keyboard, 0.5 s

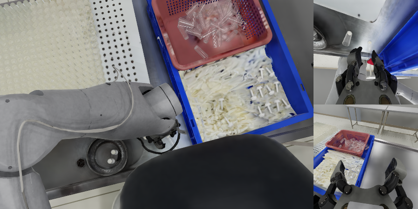R 428 685 263, -54 25 80, 83 -1 56, 121. L 26 875 62, 11 98 -18, 86 0 52, 26. Camera 936, 0 98 18, 100 0 0

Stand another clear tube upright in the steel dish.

L> d9 f40 w2 q1 j1
